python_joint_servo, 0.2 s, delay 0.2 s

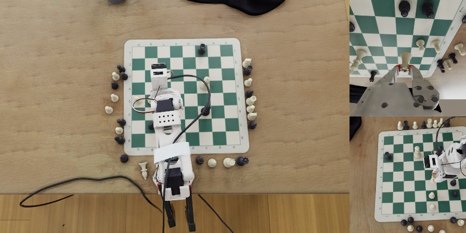R joints -3 -34 40 59 -270, 190 17 91, 43 2 -90, -1 100 2, 15. Camera 1 0 715, 20 -2 -98, -7 -100 1
arm.servo_j([-0.058, -0.600, 0.695, 1.038, -4.714])
arm.gripper.move(0.015)

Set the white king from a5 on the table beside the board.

arm.servo_j([-0.676, -0.442, 0.579, 0.999, -4.712])
arm.gripper.move(0.010)
